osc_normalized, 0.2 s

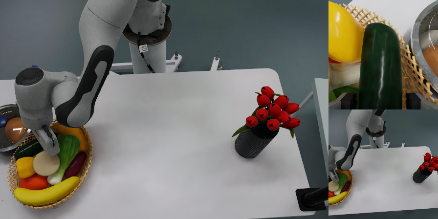R 684 -118 87, 32 -10 -94, -54 -84 -10, 56. Camera 894 368 967, -45 -13 -88, -30 96 1

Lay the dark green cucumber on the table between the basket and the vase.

[0.004, 0.002, -0.008, -0.011, 0.003, -0.002, -0.28]
